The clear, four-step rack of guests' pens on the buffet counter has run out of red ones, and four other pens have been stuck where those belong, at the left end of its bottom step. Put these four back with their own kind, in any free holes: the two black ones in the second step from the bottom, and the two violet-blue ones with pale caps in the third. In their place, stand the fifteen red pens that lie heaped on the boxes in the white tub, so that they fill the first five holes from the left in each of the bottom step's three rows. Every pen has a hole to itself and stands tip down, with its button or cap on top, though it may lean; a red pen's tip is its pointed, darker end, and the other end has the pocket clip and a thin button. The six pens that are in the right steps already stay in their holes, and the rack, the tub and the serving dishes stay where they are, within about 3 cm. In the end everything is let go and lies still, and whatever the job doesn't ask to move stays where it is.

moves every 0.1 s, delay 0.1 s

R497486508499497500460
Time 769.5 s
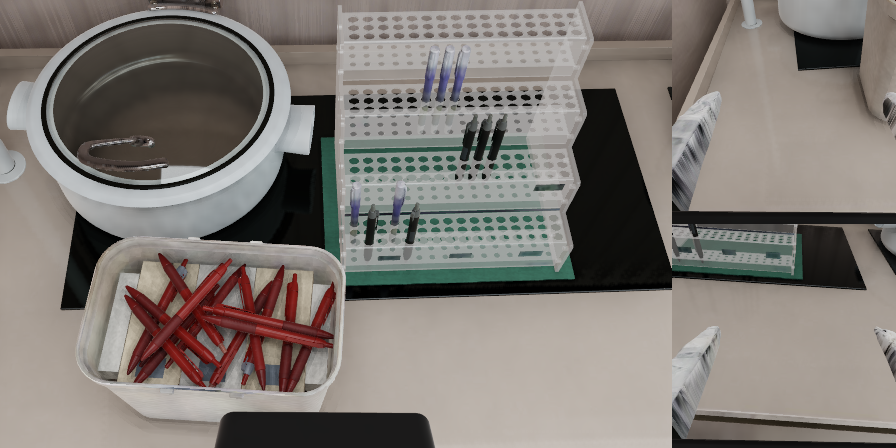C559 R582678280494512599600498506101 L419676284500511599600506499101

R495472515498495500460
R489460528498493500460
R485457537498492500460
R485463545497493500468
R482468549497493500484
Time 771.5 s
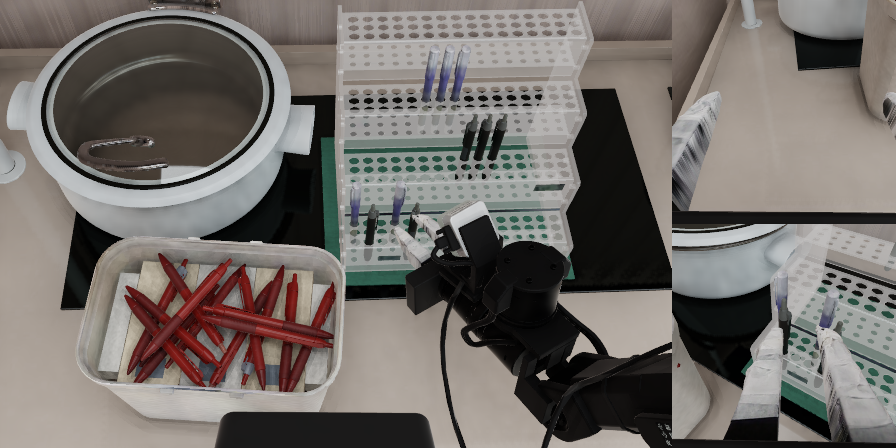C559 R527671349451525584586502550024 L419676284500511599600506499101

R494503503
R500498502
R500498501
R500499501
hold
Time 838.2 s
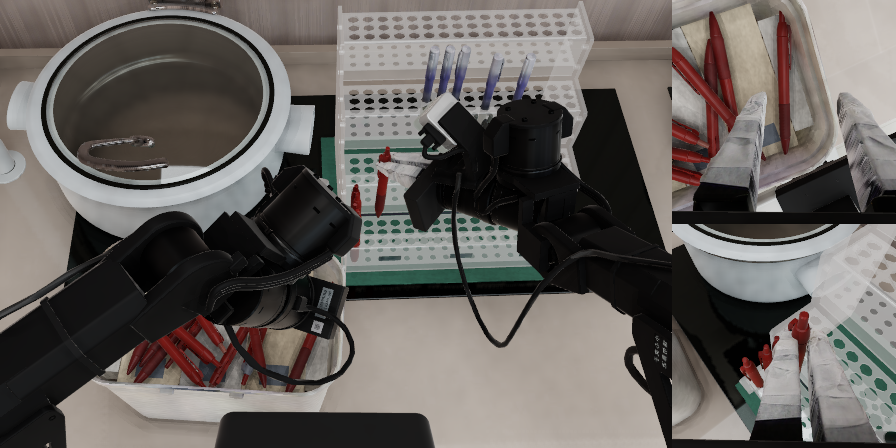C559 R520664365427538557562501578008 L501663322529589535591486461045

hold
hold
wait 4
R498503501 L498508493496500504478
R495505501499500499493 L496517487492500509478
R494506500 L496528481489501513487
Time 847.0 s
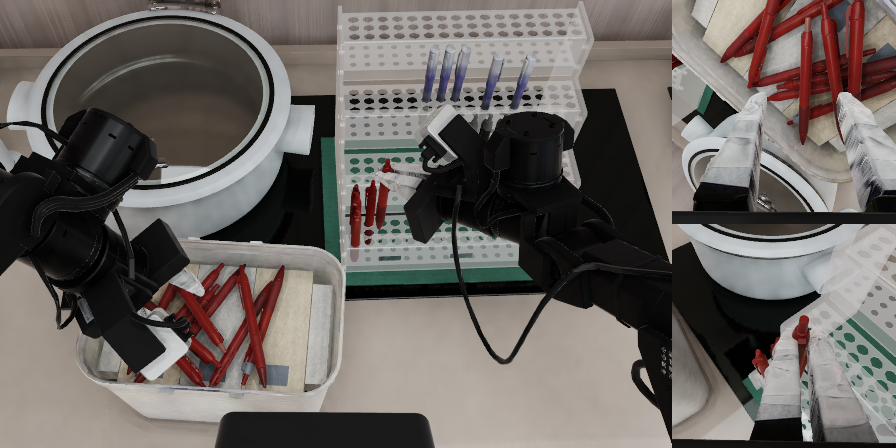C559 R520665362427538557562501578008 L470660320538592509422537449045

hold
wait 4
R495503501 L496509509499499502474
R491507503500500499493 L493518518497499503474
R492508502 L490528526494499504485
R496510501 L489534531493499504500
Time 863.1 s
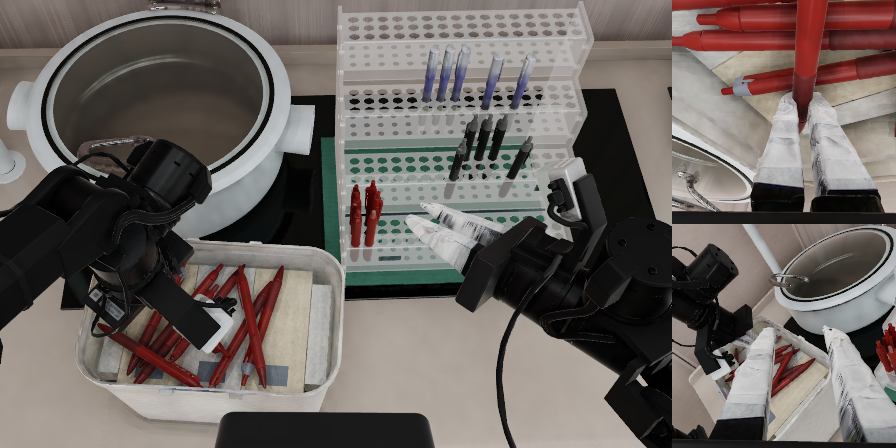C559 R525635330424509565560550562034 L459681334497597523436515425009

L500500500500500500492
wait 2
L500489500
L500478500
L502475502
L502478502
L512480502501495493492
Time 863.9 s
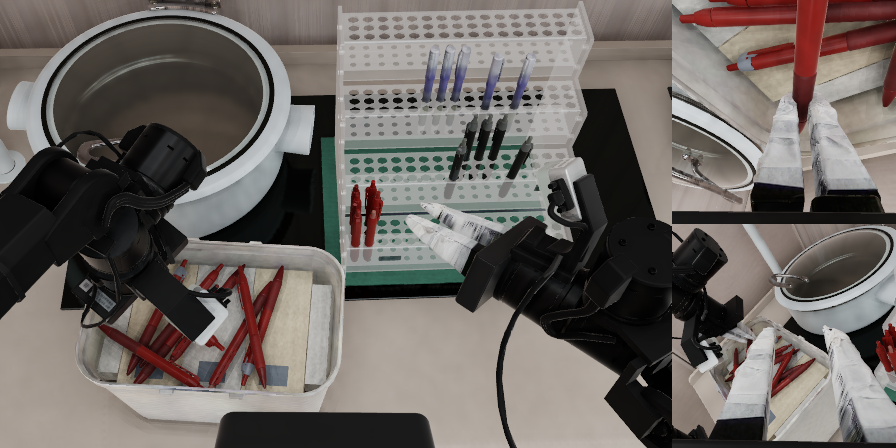C559 R525634330424509565560550562034 L458675333496598522436514425009

L522480502501490488492
L537482503501484479492
L549485502500479473492
L554486502497479471492
L554486500494481470492
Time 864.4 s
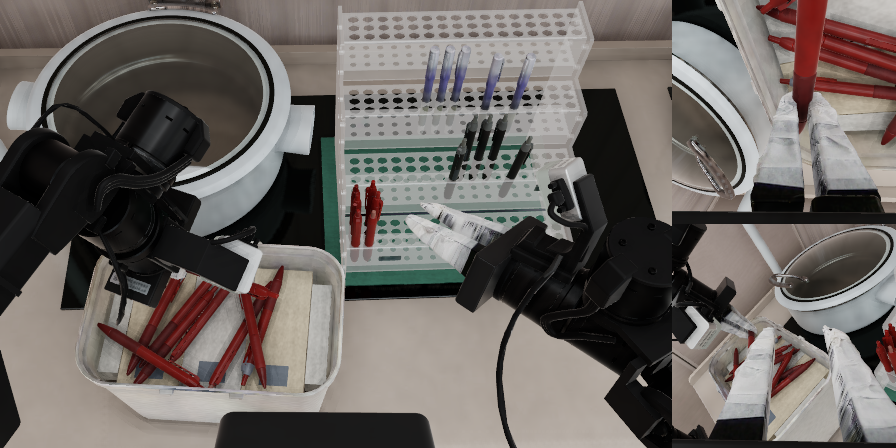C559 R525634330424509565560550562034 L472665334520595523469529410009

L555485501492482470492
L554484500489483471492
L555485498486485472492
L555487499484487472492
L543491499487492479492
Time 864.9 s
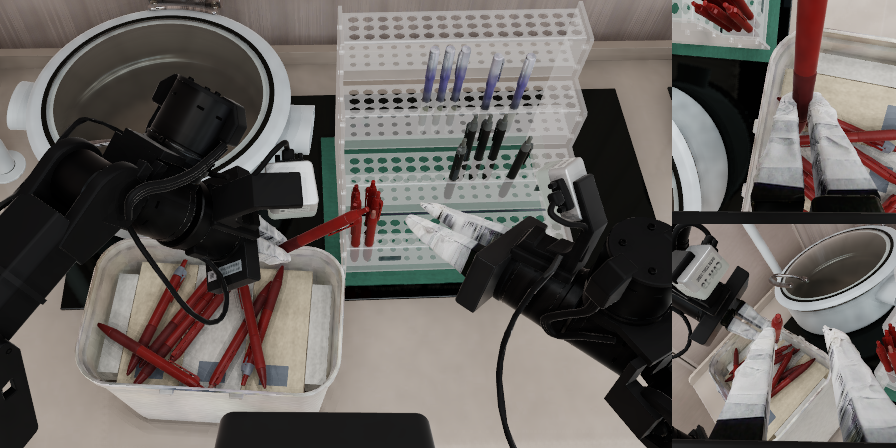C559 R525634330424509565560550562034 L494658334556581520512516402009

L531495498489496486492
L517499498494499493492
L508501499
L503500498
L503499497
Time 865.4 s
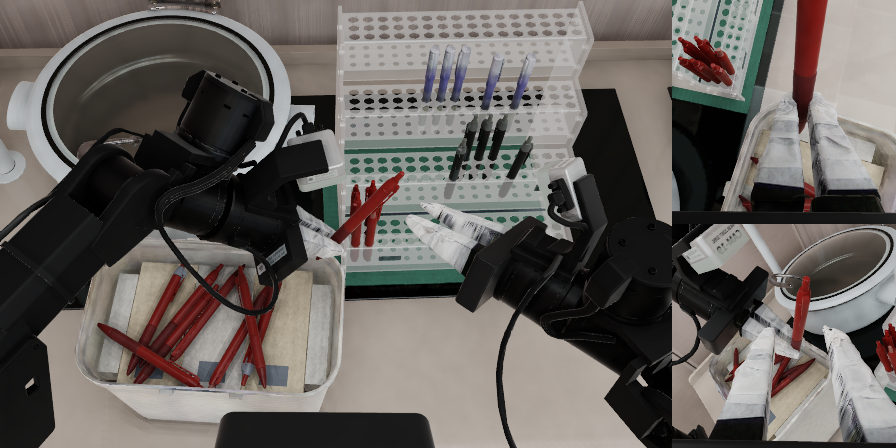C559 R525634330424509565560550562034 L507655334571569514523497403009

L502499497
L502499497
L501498498
L501497499
hold
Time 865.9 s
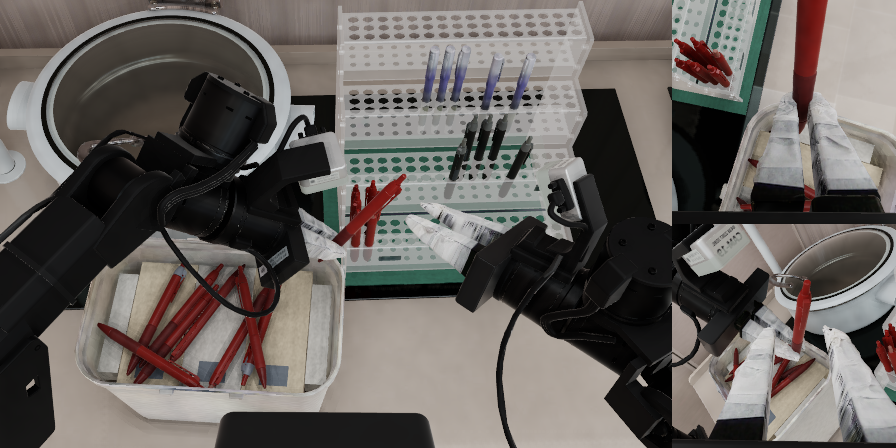C559 R525634330424509565560550562034 L507656334571569513522496403009

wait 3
R492501508500500500492
R485503516501501500492
R481504520501501500495
R481504519
R487499512501500501492
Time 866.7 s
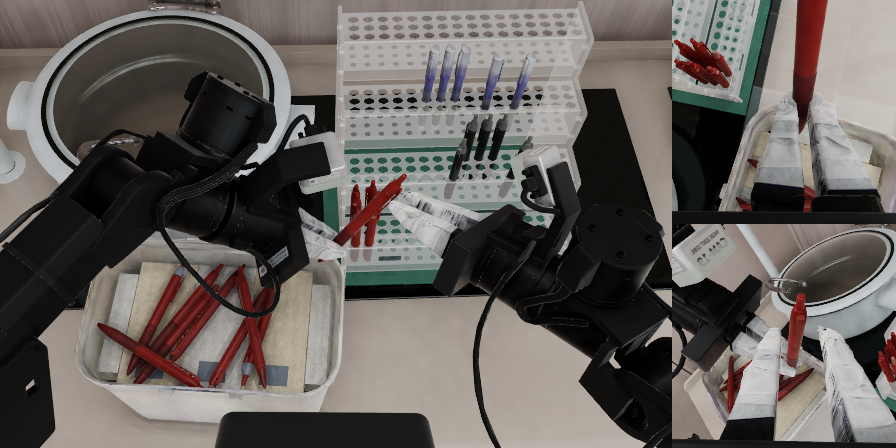C559 R520636335425509566560550562027 L507655334571569513522496402009

R492498507501500501492
R497498503501500500477
R498497501501500500481
R499497501500500500492
R500497501501500501493
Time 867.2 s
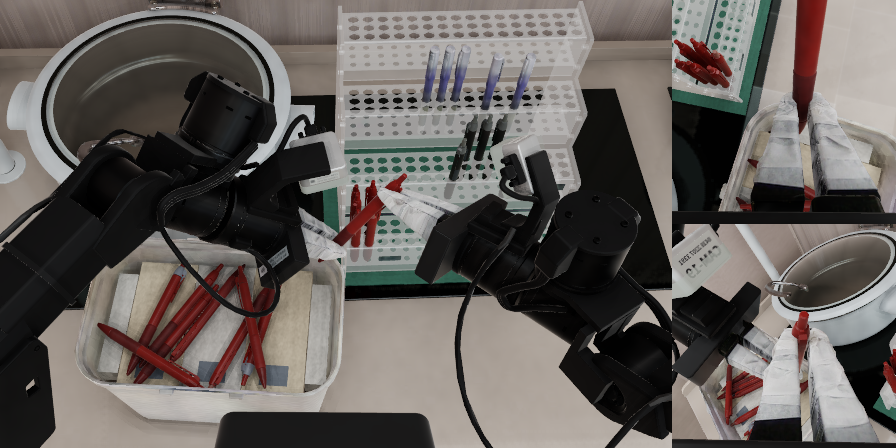C559 R517636337425509565560550562009 L507655334571569513522496402009

R500497501501500501493
R500498501 L500501500500500501515
R500498501 L500501500500500501515
L500500500500500500512
hold
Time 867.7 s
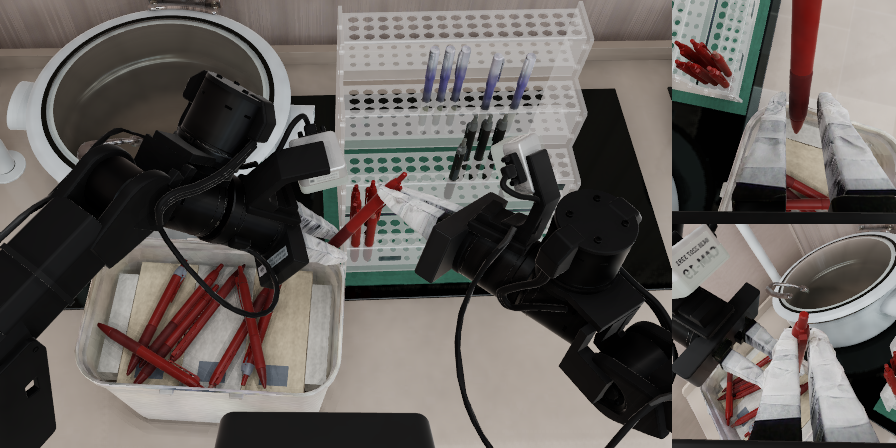C559 R517636338425508565560550563009 L507655333571569514522497402021

hold
hold
hold
L489491497501500501523
L477483494501500502523
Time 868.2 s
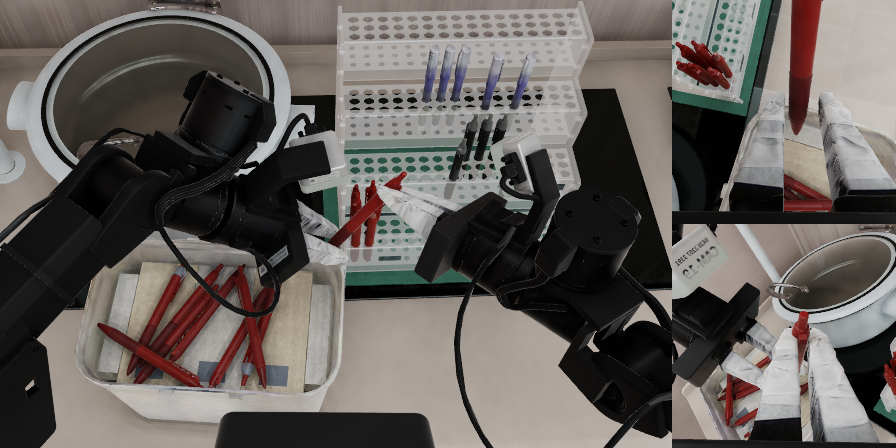C559 R517636338425508565560550563009 L507655333571569513521497402027

R504507509502500493493 L464489484507504513513
R508513518505501487493 L455495477513508522500
R516524531506501479493 L455503469513513527500
R520532538507499474493 L458505467512517528500
R523535543506498474493 L462508466510520528500
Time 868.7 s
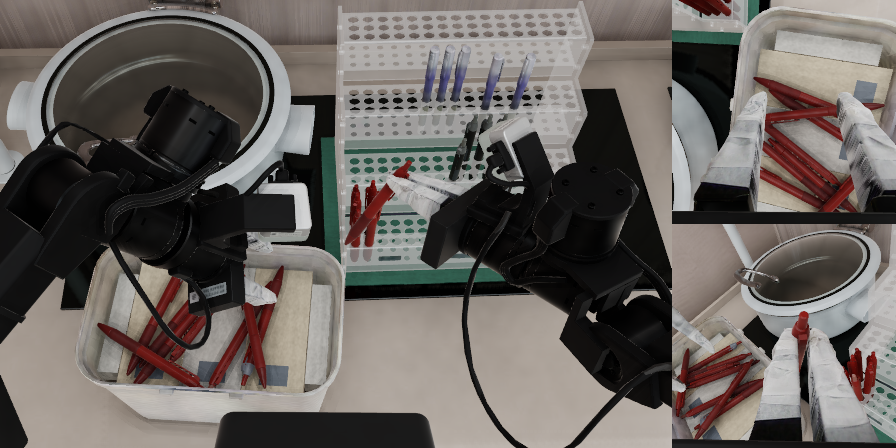C559 R521641345427518566568529567009 L489656325547587517505517402044

R522535543505496475493 L464508467509521527500
R511536538503497482493 L465508468507522526500
R500538532502498489493 L466507469506523525500
R490535521500498494493 L474505475505518518500
R487529514 L482503481503514513500
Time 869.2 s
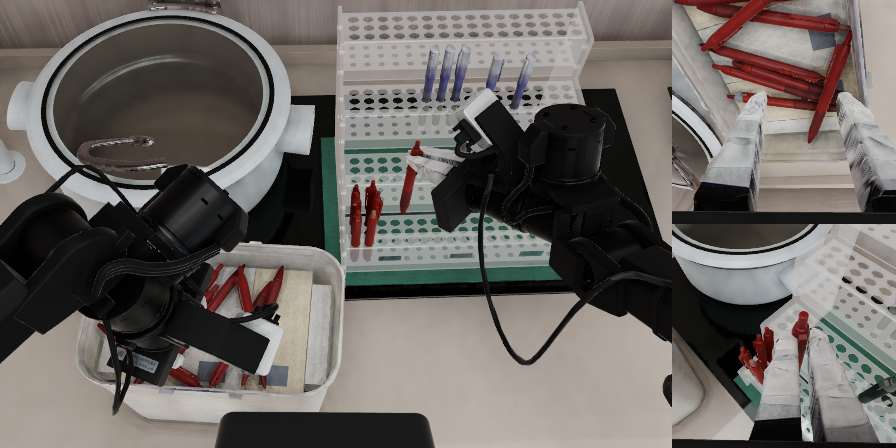C559 R528657362433536565570502571009 L473661314512597521462524410044

R491514506 L491499489502508506500
R496503501 L497498495
L499498498
hold
hold
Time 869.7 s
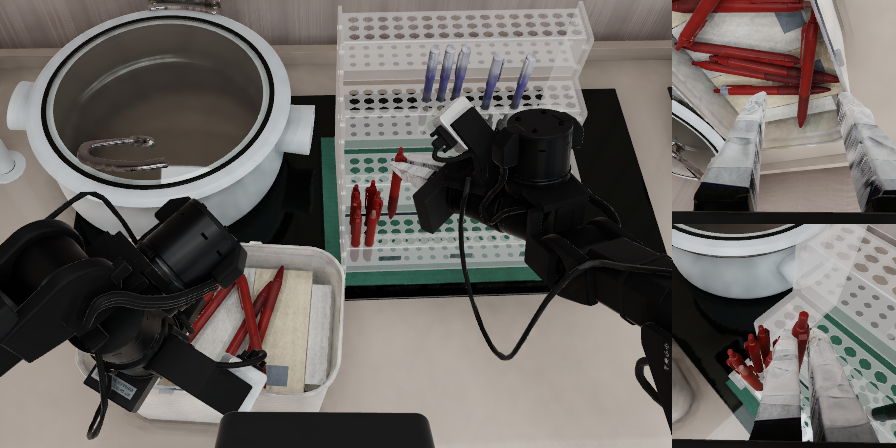C559 R524665366433538563569501572009 L468662309504597523449521416044

hold
R496502499 L492506505498500502478
R492505499 L484513510496500505478
R492508499 L475519516494498507487
R496510499 L472523519493498508500
R500513500 L470526521492498508500
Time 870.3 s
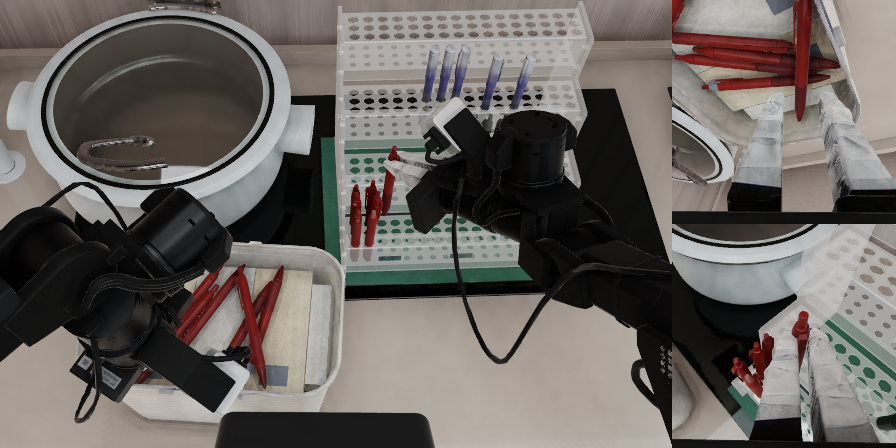C559 R522664366433536564569500572009 L464664311500598520446516418023

R500514499 L470526521491497507500
R500516499 L476526517493497505500
R500517499 L482525512495497504500
R500519501 L489523506497498502500
R499518502 L493521503
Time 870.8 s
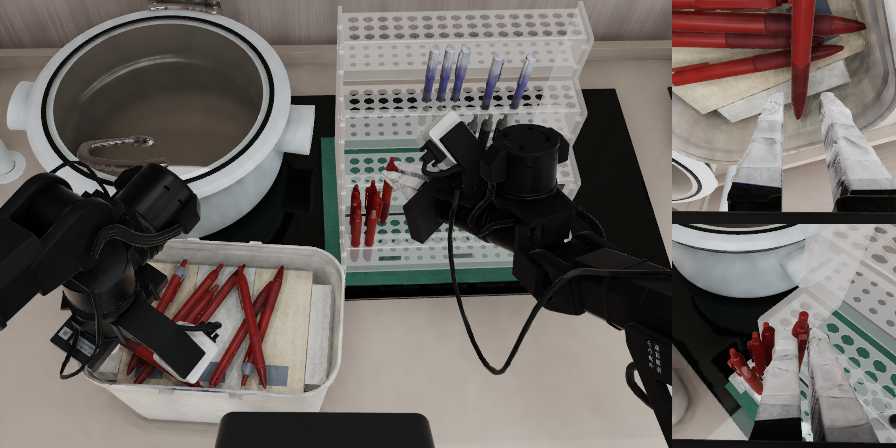C559 R522669366433536564569500572009 L453675319490599510445503417023

R499514502 L495514501
R499510501 L497507500
R500505500499500499514 L498502501500499500491
R500504500499500499514 L499500501500499500491
R500503500499500499511 L499500501500499500495
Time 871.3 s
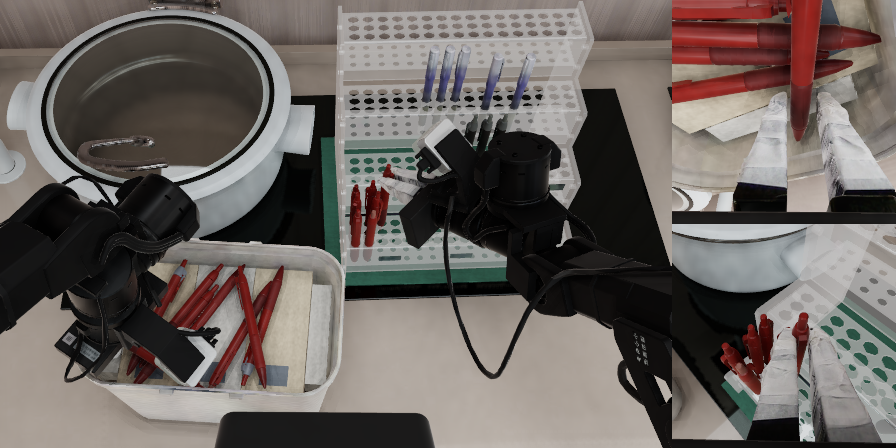C559 R522673367433537564569500572015 L452681320488599509445501416018

R500503500
R500503500
R500503500
R500503500
L499500500500500500484
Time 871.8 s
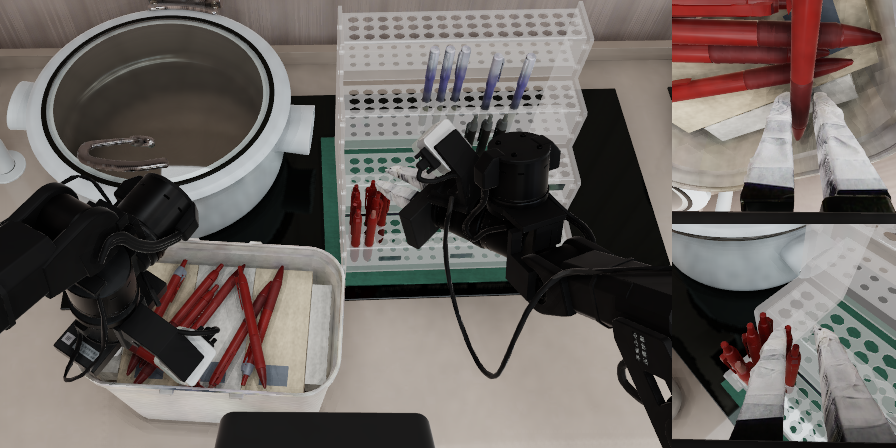C559 R522674367433538564569500572021 L452681320488599508446501416015

L500500500500500500484
L499500499500500500492
L500500500500500500492
L500500500500500500492
R508491492
R516482485500500501500
R519469473499503506513 L500489500
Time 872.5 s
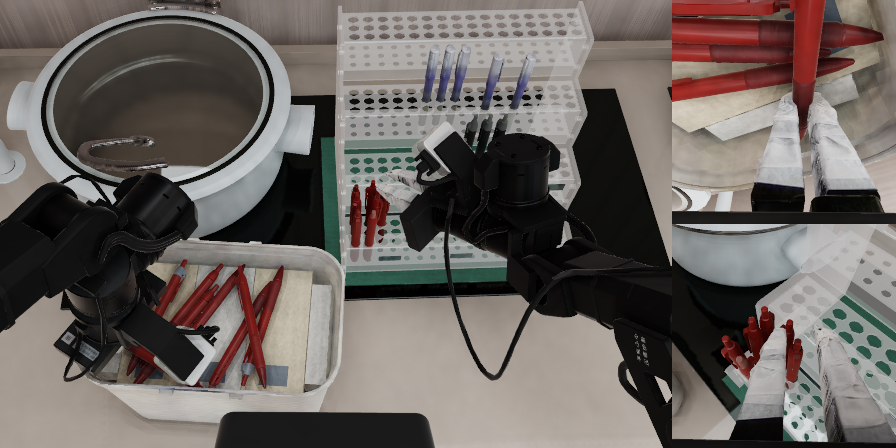C559 R522674366433539563569501572021 L452681320489599509446501416009

R518461466498506511513 L500479500501500499492
R514459459497506514508 L500475500503500498492
R512459456497506516500 L501476501506500498492
R510458455497505517500 L505476502508499496492
R508458455497504518500 L509476502509497494492
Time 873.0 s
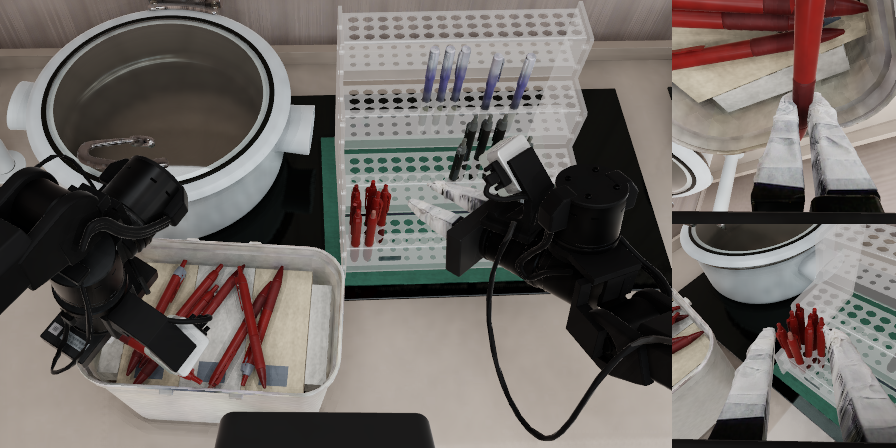C559 R530656348432528568574520565034 L451673321490599512447505415009

R498456458496501520500 L527478507510490486492
R489455460495498521500 L543480510511485479492
R484464471496496517500 L554482513510483475492
R483474482497495512500 L556484512507482474492
R489487492499497506500 L558485513504482473492
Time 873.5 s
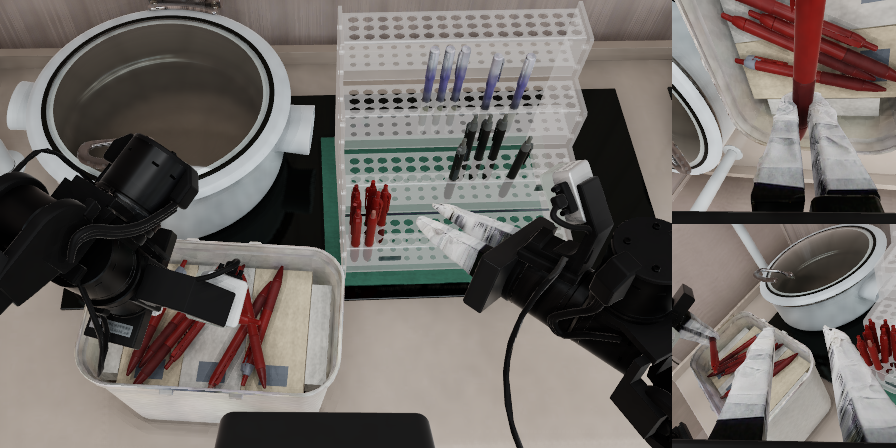C559 R527636331426511566563548562034 L467664325514595527478530407008

R495494497 L558486513502483473492
L558487513500484472492
L558488512498484472492
L556489511495486473492
L555491509493488473492
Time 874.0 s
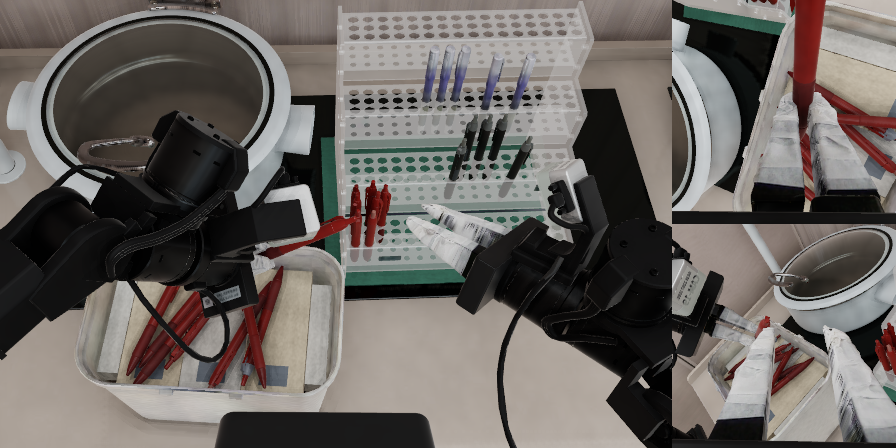C559 R525634330425509565560550563034 L493655332548579538527528408008

L543495508494492480492
L531498504496496487492
L517501501498499494492
L508502499
L503502498
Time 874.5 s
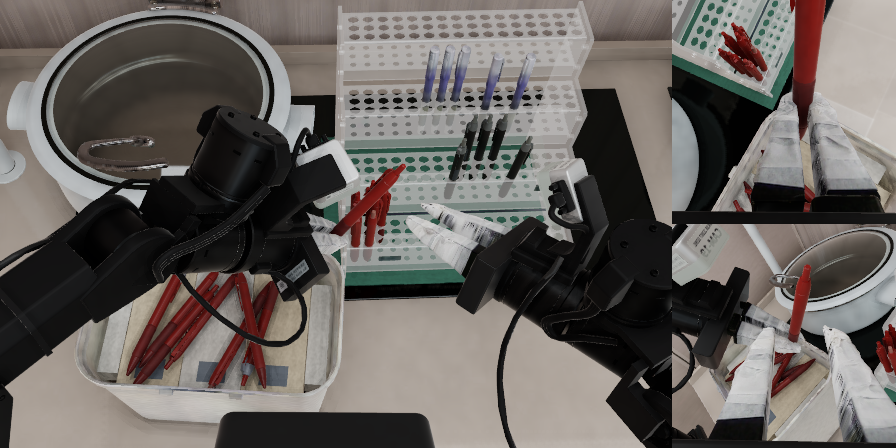C559 R525634330425509565560550563034 L507653335562568539543512411009

L503500497
L503499498
L503500498
L502500498
hold
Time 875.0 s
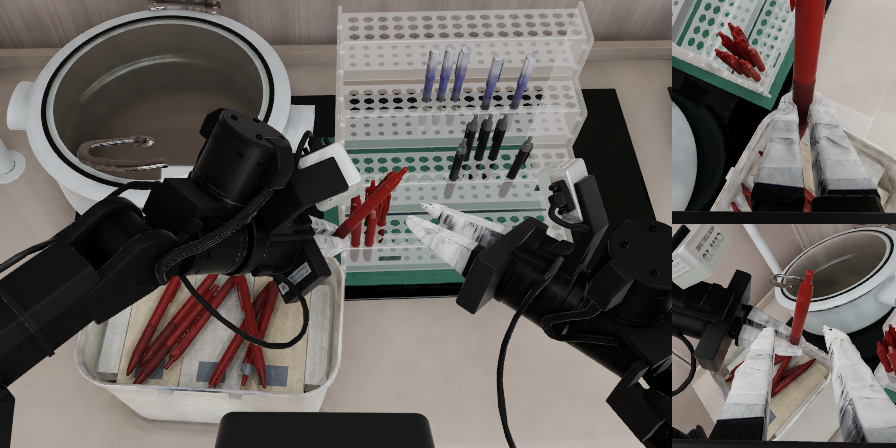C559 R525634330425509565560550563034 L508653334563568539543512410009

hold
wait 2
R493500509499500501492
R486500518499499502492
R482501522499499501495
R483502521
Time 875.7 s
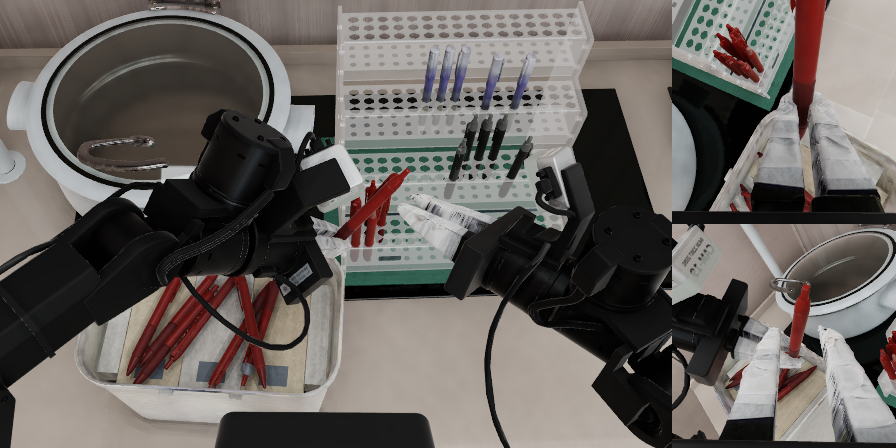C559 R522634334424508565559551562027 L508653334563568539542512410009

R488499513500500501492
R494499507500500501492
R497499502500500500477
R499498501500500500481
R500498501500500500492
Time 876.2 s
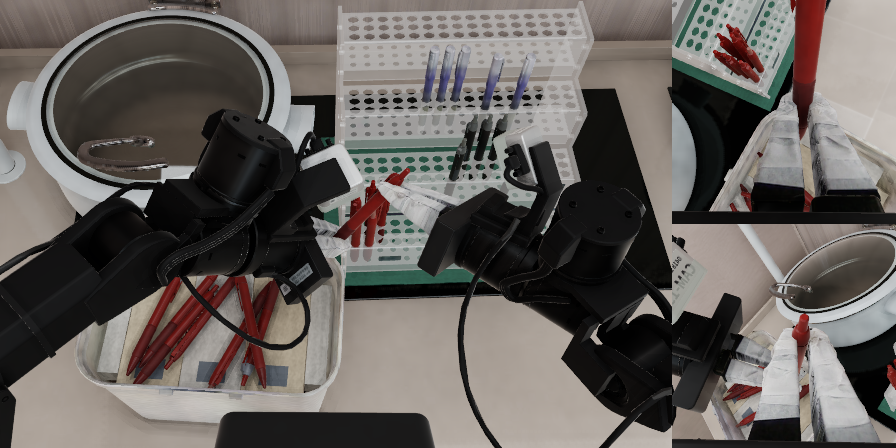C559 R518635338424508564558552562009 L508653334563568539543512410009

R501498501500500500492
R501498501501500501492
L500500500500500500515
L500500500500500500515
L500500500499500500512
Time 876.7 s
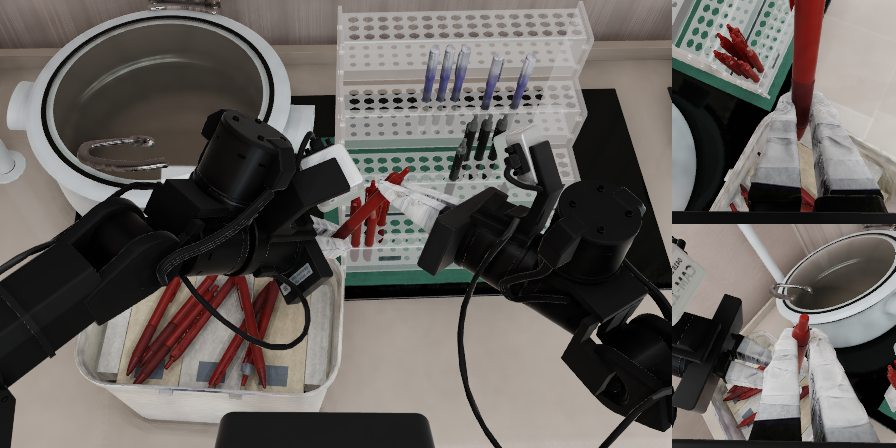C559 R518634338424508564558552562009 L508653334563568539543512410016

hold
hold
hold
hold
L490493496
L481484491499498501500
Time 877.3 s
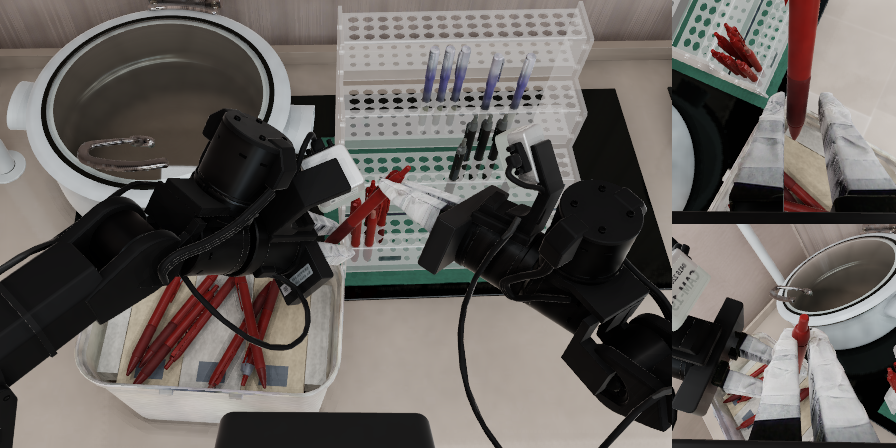C559 R518634338424507564558552563009 L508654334563568537542511410022

R504507507502500493492 L464488492493490503523
R508515514505499486492 L451494496488482505523
R515526526507497478492 L444504501485476508513
R519533533509496473492 L444510503485474509500
R522536538509494473492 L445513504485474510500
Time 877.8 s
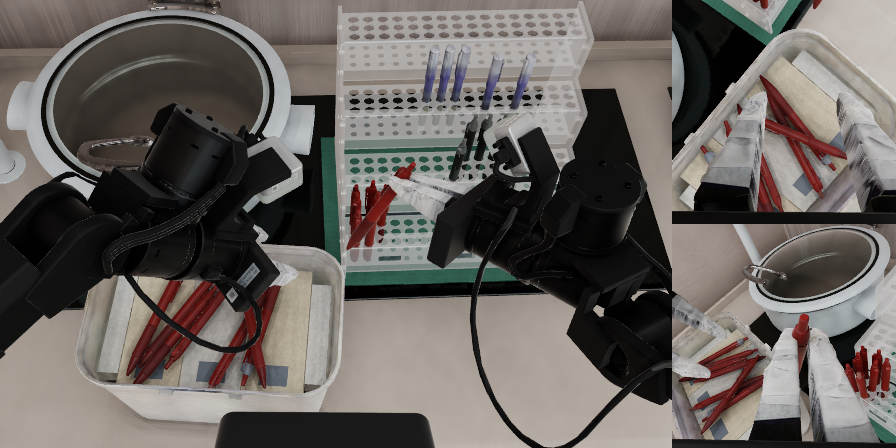C559 R522641344425519563565531569009 L490654330546581536562499422044

R520537537508492475492 L445515504485473510500
R510538534506494483492 L447515506486473510500
R498539528503496489492 L449517505486474510500
R489534518501497494492 L462514505490480508500
R486526513 L473511505493486506500
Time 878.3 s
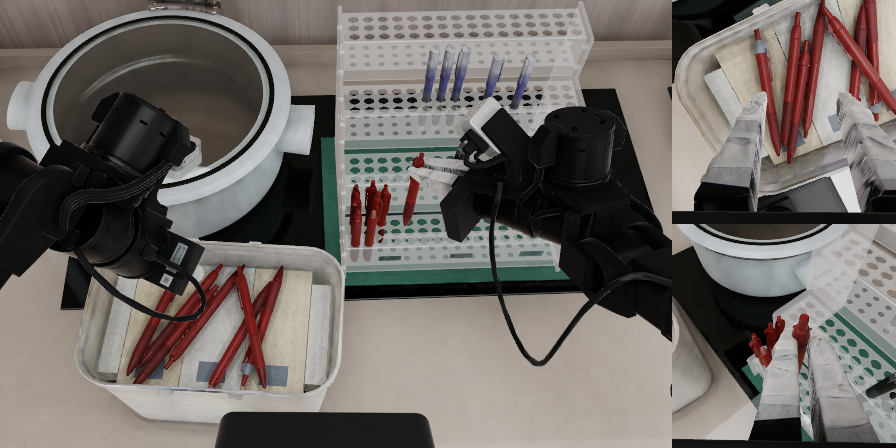C559 R527660360428537559564502577009 L466660331517594529590497456044

R490513505 L486506503496493503500
R495504501 L493503503499497501500
L498501502
hold
hold
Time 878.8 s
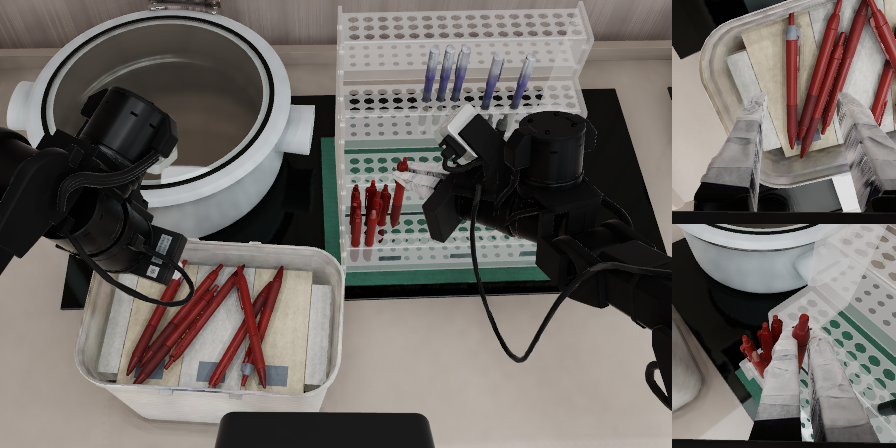C559 R525665362428538558563501578009 L461662333511596526593499464044

hold
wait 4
R495503500 L498510497498500501474
R490507501499499499492 L497521495496500502474
R492508501 L496530491494500503485
R497510501 L496533490493500503500
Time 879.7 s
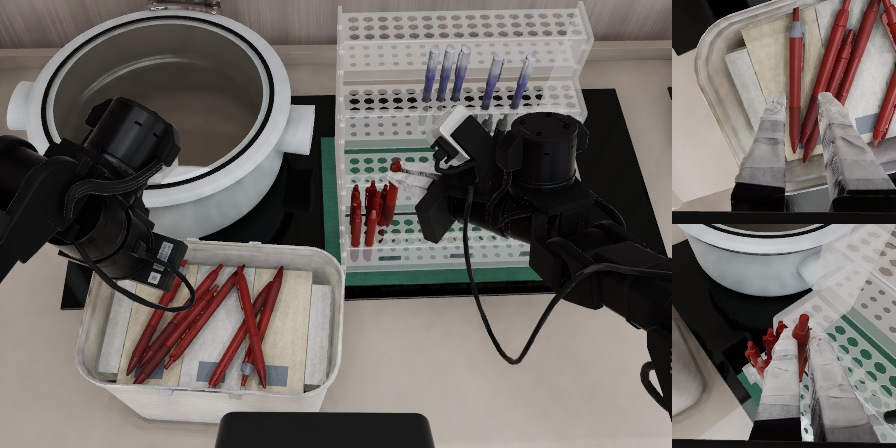C559 R522665362427538557562501578009 L461667332509597524594500465020

R500509501 L497529493495500503500
R501511500 L498523496497500502500
R501514500 L500519499
R501517499 L500517501
R500516501 L500511501
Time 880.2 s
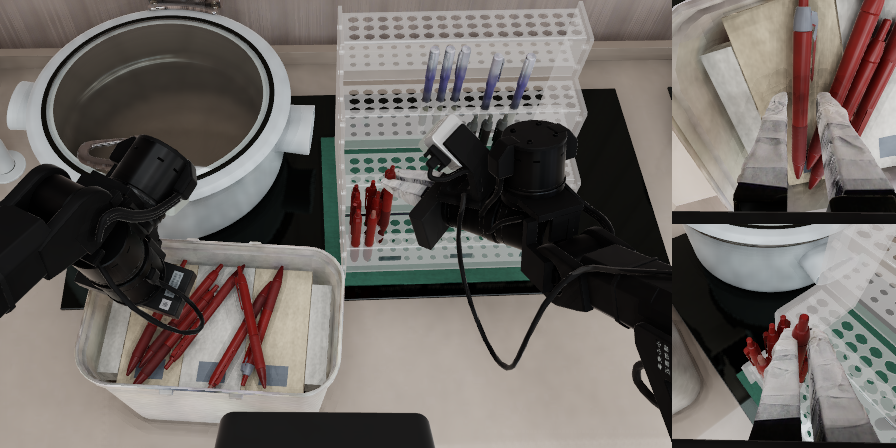C559 R522669363427538557562500579009 L460680331506598518594501465020

R499516502 L500506500
R499512502 L500502500500501499494
R500509501 L500501500500501499494
R500504501500500500514 L500500500500500500482
R500502500500500500513 L501499500500500500485
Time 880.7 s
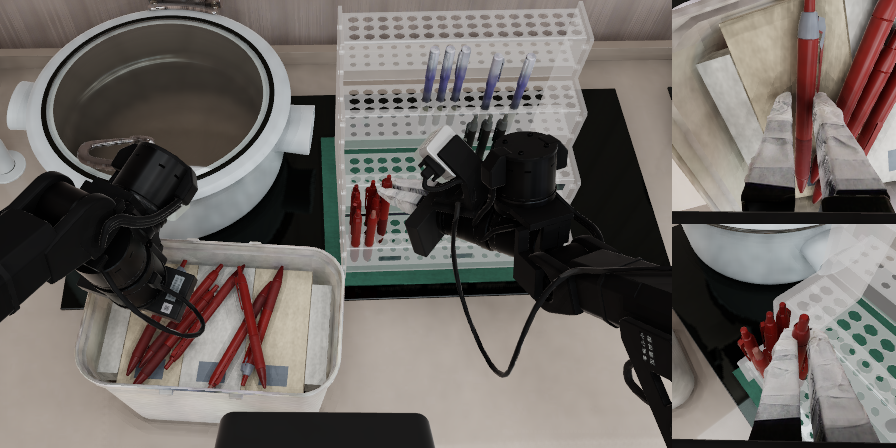C559 R521674363427538557562501579009 L460682331506598518594501465015

R501502500499500499510 L501499499500500500492
R501503500 L501500499500500500492
R501502500 L500500499500500500492
hold
hold
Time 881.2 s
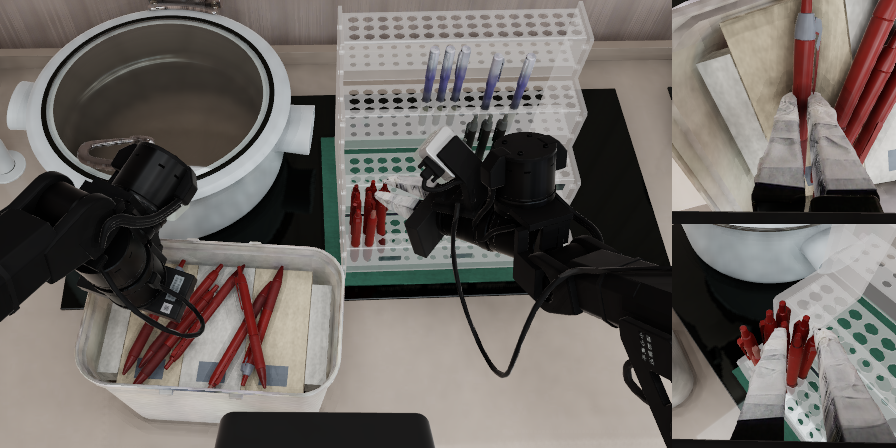C559 R521674363427539557562501579020 L460682331506598518594501465008

hold
R509492493 L500490500
R517482487500501501500 L500480499
R521468478495503505514 L501472500
R519458471490504509514 L502471500
R516454466485504511508 L504475500
R515452465483505512500 L506479500501502499492
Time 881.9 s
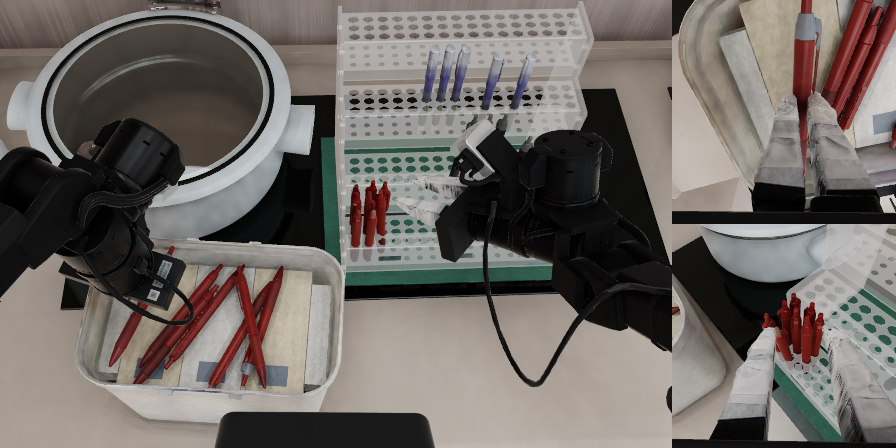C559 R528663354427539555564515575033 L459671329506598518594501466008

R512449466483506513500 L523478502507507496492
R510446466484505513500 L538474503514510493492
R500448466482502514500 L551474502518513490492
R491449468480501514500 L556474500519514488492
R485461477485498511500 L556473499519513487492
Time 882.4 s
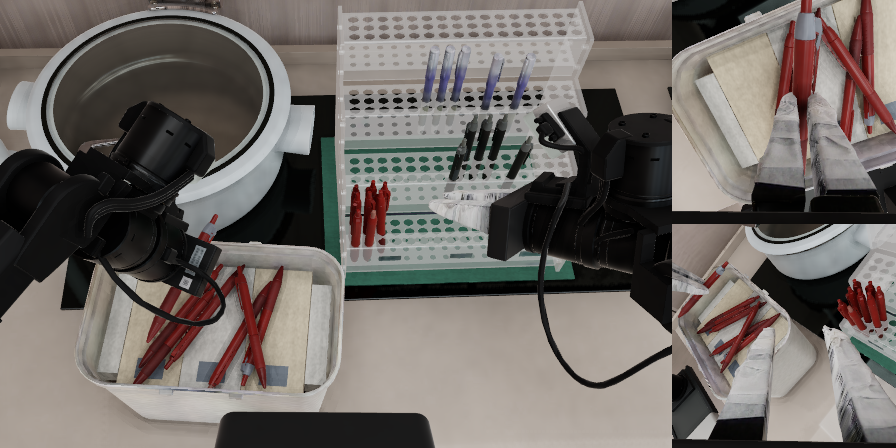C559 R531641338422539548562553558034 L473660332519592534589498455008

R482472484490496508500 L556474498519512486492
R489488493494498504500 L556474498518510486492
R495496497 L556475497517509485492
R499500499 L556476497517508484492
L554478497515507485492
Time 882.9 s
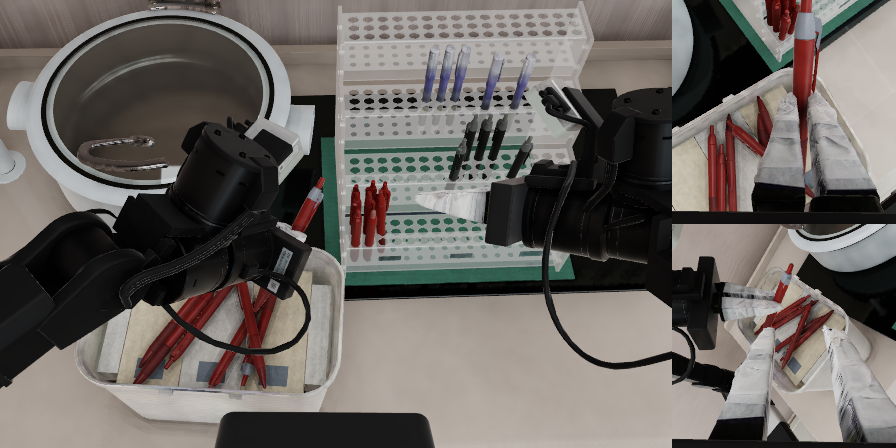C559 R526631332417537541555566552034 L499648333547569555580493441008

L543483496511505488492
L533489497508504491492
L518497498504502496492
L508504498
L503504499
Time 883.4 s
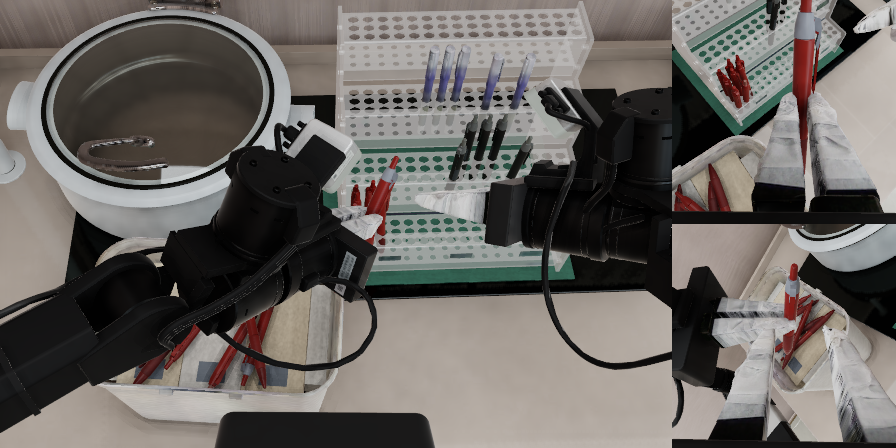C559 R526631332417537541555566551034 L514640332560551562575489435008

L502502499
L502502500
L502503500
L501503500
hold
hold
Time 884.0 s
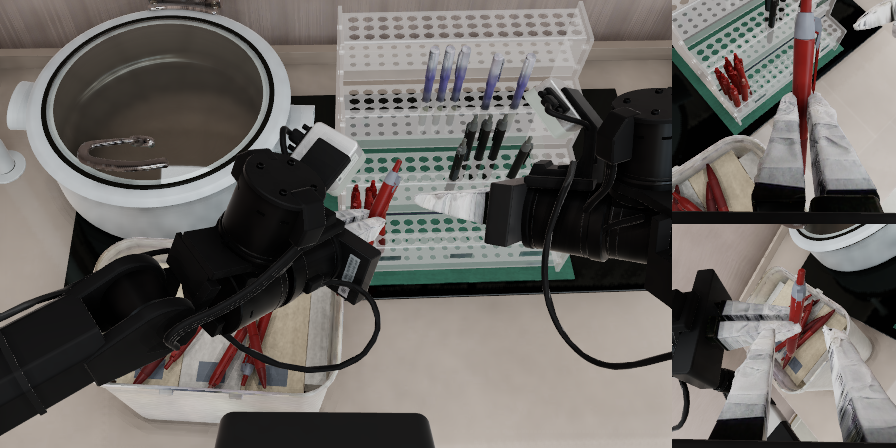C559 R526631332417537541555566551034 L515641332560551561575490435008

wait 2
R490504505500499500492
R481508510499499500492
R477511513498499499495
R478511513
R486505508500499500492
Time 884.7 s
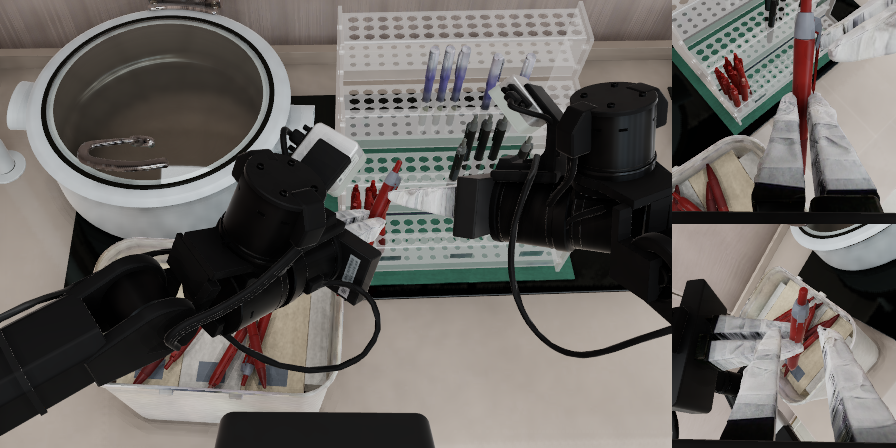C559 R519635335416538539554567551027 L515641332560551561575490435008

R493502504501499500492
R498499502501500500477
R499498501501501500481
R501498501501501500493
R501498501501501500493
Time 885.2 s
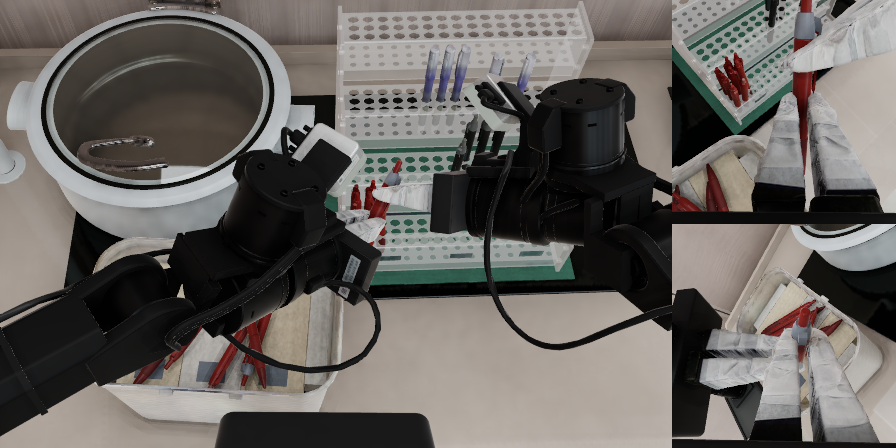C559 R516636337416539537554567551009 L515641332560551561575490435008

R501498501501501500493
L500499500500500500515
R501499502 L500500500500500500515
L500500500500500500512
hold
hold
